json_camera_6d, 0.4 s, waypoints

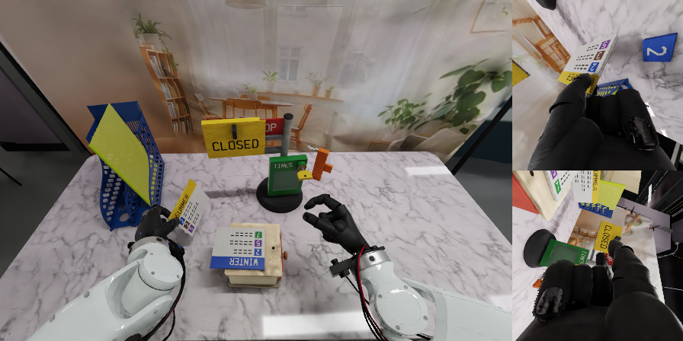R 122 95 530, -83 -55 -2, -28 45 -85, 22, tips 20 -122 196, 20 -154 194, -3 -121 122, 12 -123 89, 27 -118 103. L -231 128 634, 42 -36 83, -89 2 46, 5, tips -2 133 209, -14 145 195, -22 118 121, -8 119 114, 8 117 107. Camera 704, 0 -68 -73
{"right": {"position": [0.122, 0.095, 0.530], "rotation": [-0.478, 0.704, 0.526, -0.276, 0.448, -0.850], "gripper": 0.022, "thumb": [0.020, -0.122, 0.196], "index": [0.020, -0.154, 0.194], "middle": [-0.003, -0.121, 0.122], "ring": [0.012, -0.123, 0.089], "little": [0.027, -0.118, 0.103]}, "left": {"position": [-0.231, 0.128, 0.634], "rotation": [0.185, 0.932, 0.311, -0.887, 0.022, 0.461], "gripper": 0.005, "thumb": [-0.002, 0.133, 0.209], "index": [-0.014, 0.145, 0.195], "middle": [-0.022, 0.118, 0.121], "ring": [-0.008, 0.119, 0.114], "little": [0.008, 0.117, 0.107]}}

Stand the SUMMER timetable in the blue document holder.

{"right": {"position": [0.110, 0.121, 0.517], "rotation": [-0.800, 0.464, 0.381, -0.290, 0.257, -0.922], "gripper": 0.026, "thumb": [0.020, -0.122, 0.195], "index": [0.020, -0.154, 0.194], "middle": [-0.003, -0.121, 0.122], "ring": [0.012, -0.123, 0.089], "little": [0.027, -0.118, 0.103]}, "left": {"position": [-0.378, 0.189, 0.589], "rotation": [0.021, 0.975, 0.223, -0.968, -0.036, 0.249], "gripper": 0.000, "thumb": [-0.002, 0.134, 0.209], "index": [-0.014, 0.145, 0.194], "middle": [-0.022, 0.118, 0.121], "ring": [-0.008, 0.119, 0.114], "little": [0.008, 0.117, 0.107]}}
